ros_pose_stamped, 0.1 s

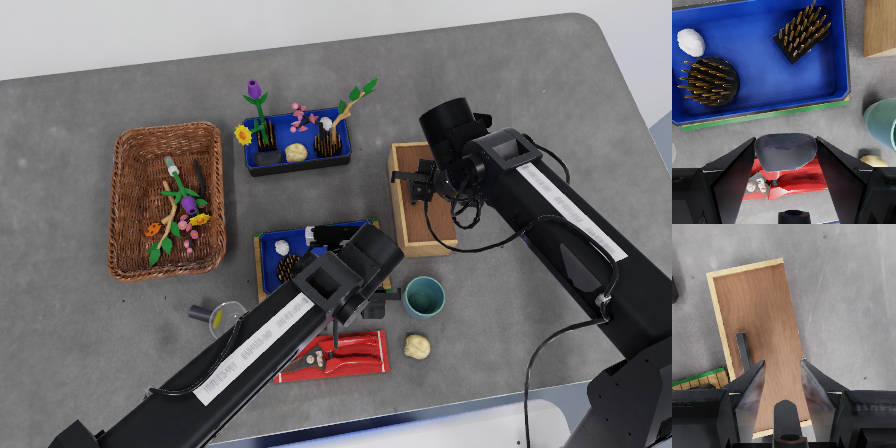R 440 -212 112, 33 -11 -94, -28 -96 1, 31. L 290 -25 80, 16 -6 -98, -14 -99 3, 55. Camera 161 0 743, 36 -5 -93, -13 -99 0
right_pose: {position: {x: 0.4395, y: -0.2125, z: 0.1117}, orientation: {x: 0.975, y: -0.136, z: 0.173, w: 0.031}}
right_gripper: {position: 0.0306}
left_pose: {position: {x: 0.2897, y: -0.0246, z: 0.0802}, orientation: {x: 0.994, y: -0.070, z: 0.085, w: 0.022}}
left_gripper: {position: 0.0552}

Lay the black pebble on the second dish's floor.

right_pose: {position: {x: 0.4344, y: -0.2305, z: 0.1115}, orientation: {x: 0.975, y: -0.140, z: 0.168, w: 0.030}}
right_gripper: {position: 0.0629}
left_pose: {position: {x: 0.3095, y: -0.0322, z: 0.0777}, orientation: {x: 0.996, y: -0.038, z: 0.085, w: 0.005}}
left_gripper: {position: 0.0144}
